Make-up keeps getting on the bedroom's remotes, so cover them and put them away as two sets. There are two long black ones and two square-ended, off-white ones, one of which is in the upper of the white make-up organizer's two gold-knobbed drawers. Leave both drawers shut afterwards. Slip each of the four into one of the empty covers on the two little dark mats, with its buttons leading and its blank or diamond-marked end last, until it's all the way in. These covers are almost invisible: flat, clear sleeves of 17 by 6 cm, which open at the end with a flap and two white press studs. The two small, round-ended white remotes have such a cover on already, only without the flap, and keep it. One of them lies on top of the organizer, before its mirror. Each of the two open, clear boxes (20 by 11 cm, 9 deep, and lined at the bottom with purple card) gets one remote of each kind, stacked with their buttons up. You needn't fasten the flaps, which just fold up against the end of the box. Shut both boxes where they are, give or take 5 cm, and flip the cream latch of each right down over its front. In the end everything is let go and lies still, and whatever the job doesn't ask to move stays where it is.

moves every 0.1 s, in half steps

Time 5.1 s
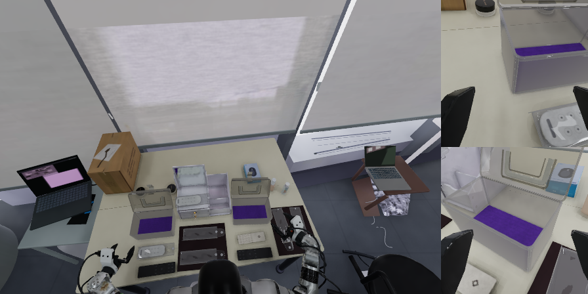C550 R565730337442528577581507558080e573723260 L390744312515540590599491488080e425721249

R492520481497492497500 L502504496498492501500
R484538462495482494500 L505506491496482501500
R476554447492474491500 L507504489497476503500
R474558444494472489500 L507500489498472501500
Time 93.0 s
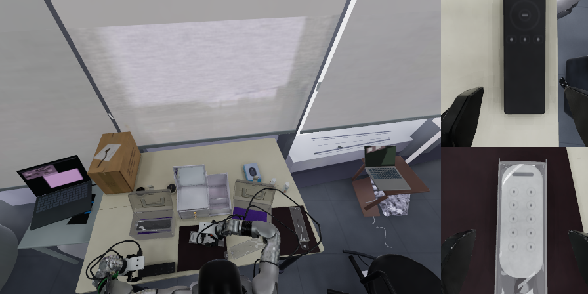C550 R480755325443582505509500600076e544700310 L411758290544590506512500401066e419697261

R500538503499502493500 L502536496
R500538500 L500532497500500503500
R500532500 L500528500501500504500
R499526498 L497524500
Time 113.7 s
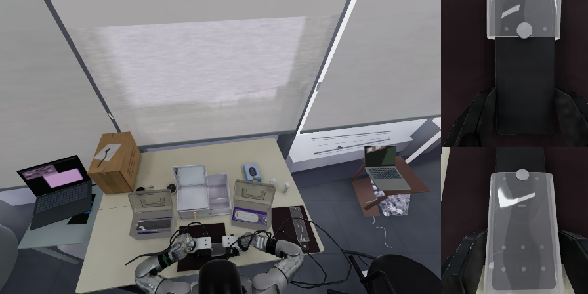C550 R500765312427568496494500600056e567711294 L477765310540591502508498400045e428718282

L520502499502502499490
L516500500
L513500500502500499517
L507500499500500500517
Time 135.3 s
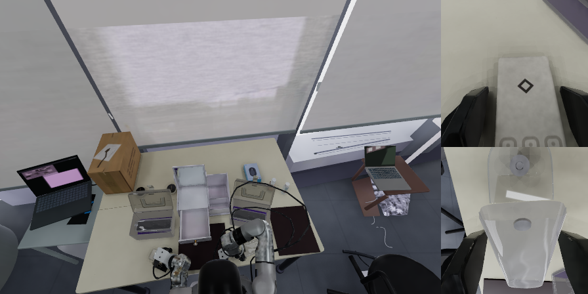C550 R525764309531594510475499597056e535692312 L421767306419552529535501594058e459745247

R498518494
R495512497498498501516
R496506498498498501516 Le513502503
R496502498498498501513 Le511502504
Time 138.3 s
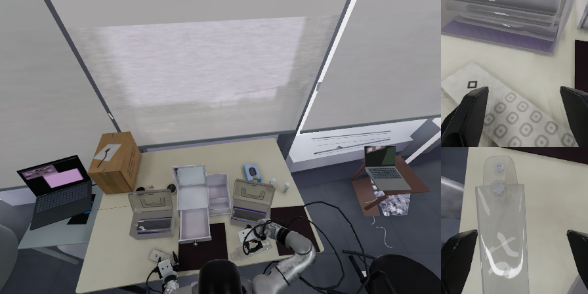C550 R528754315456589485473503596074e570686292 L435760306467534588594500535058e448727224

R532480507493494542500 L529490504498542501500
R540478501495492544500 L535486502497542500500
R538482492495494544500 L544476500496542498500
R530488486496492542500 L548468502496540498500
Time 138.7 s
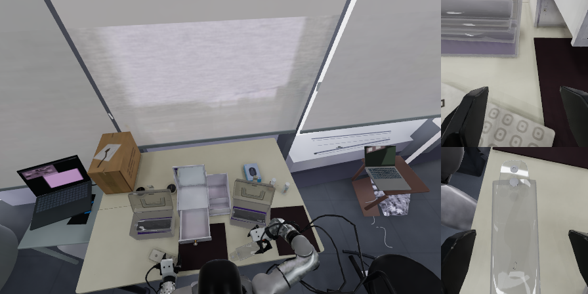C550 R535753313437574476468503595076e573691289 L443757307492535593600501508058e442722223

R518490493499496527500 L554462499493540498500
R507488505504498515500 L560458497492540499500
R501490507 L564454496489542499500
R499494506 L567452496490540501500
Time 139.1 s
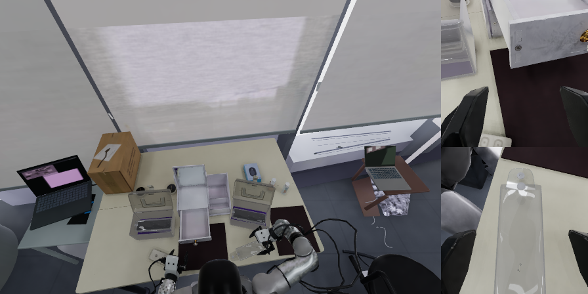C550 R536752312432568475466500594076e573693289 L454750308517539590598501482058e435715225

R501496504 L543468498492526499500
R501496504 L543474498492526499500e465468529
R501496504 L550476497488530502500e445448556
L556492508490534503500
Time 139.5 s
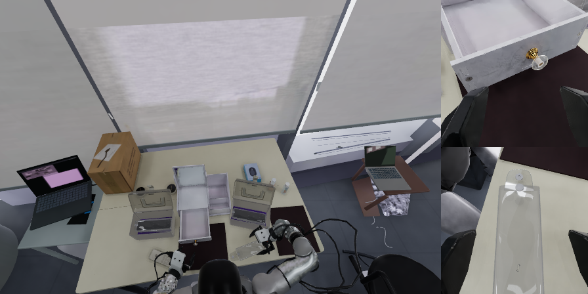C550 R536751312431568476466499594076e573693289 L464745307535544582592501460058e427709232

L548510517493526501500
L523516528496510498500
L500524526490500501500
L489518540490490501500e488512549
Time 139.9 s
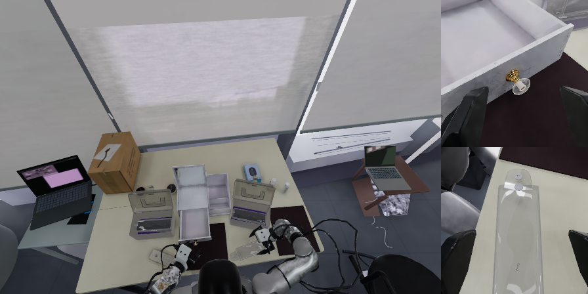C550 R536751312431568476466499594076e573693289 L469745313542544579588501453058e423711243

L485512554493488501500e489518559
L484512565493484501500
L480516573492480499500
L483516551493482501500
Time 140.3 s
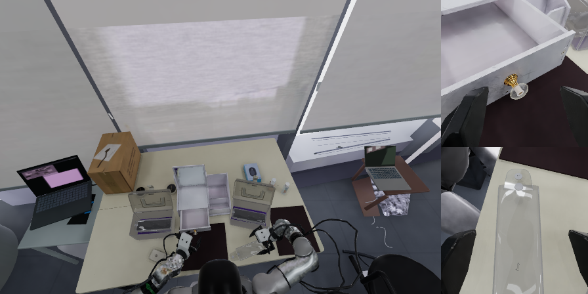C550 R536751312431568476467499594076e573693289 L469744325537544582591500458058e422717254

L481520549491482502500
L480514561494482502500
L482508554496486501500
L480510548494486502500
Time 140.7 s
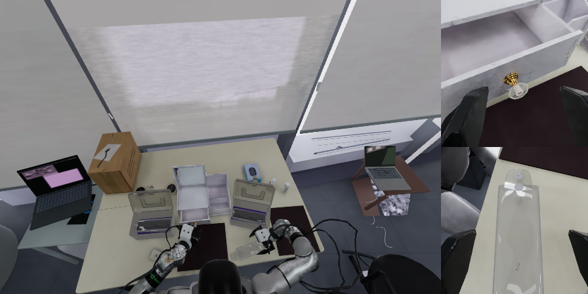C550 R536751312431568476467499594076e573693289 L468746334532545583593499464058e424722263

L480508548496484501500
L482502557498484501500
L482502541498488501500
L481502534498490501500
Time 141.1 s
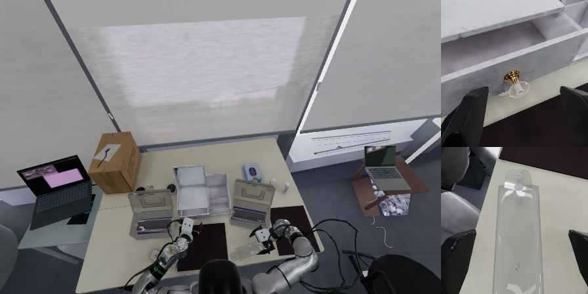C550 R536751312431568476467499594076e573693289 L468747341527547584595499469058e427725269

L483500530500490500500
L484496531500490500500
L485494528501490502500
L484494524501492502500
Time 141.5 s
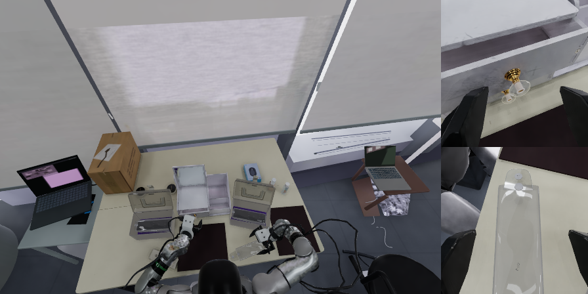C550 R536751312431568476467499594076e573693289 L467747344525548584596499472058e428726272

L485492523503492500500
L484492524502492499500
L485490526503494500500
L485490523503494500500
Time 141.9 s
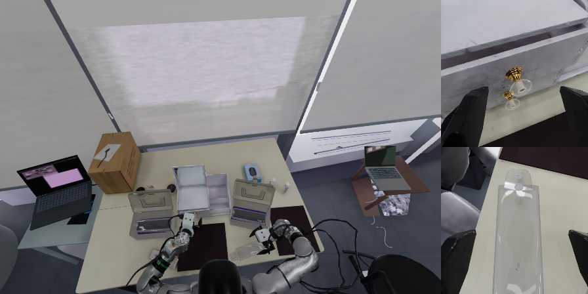C550 R536751312431568476467499594076e573693289 L467748347524548584596499473058e429726273

L486490517503494500500
L486490512503494500500
L488488510
L488488510
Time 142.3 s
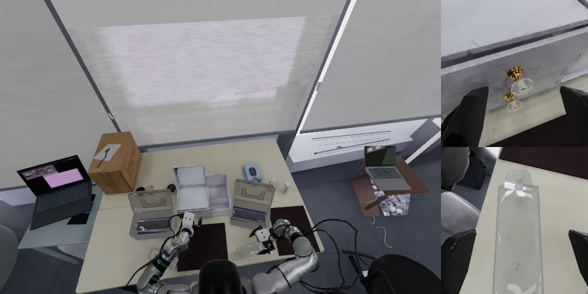C550 R536751312431568476467499594076e573693289 L467748347523548584596500474058e429726274

L488488510
L489488509
L492490506
L495494504
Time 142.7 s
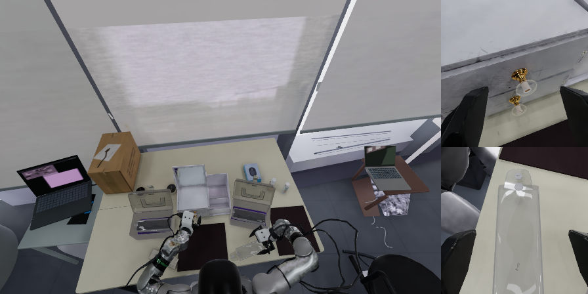C550 R536751312431568476467499594076e573693289 L466747348522547585597500475058e429726274

L497496503
hold
hold
hold
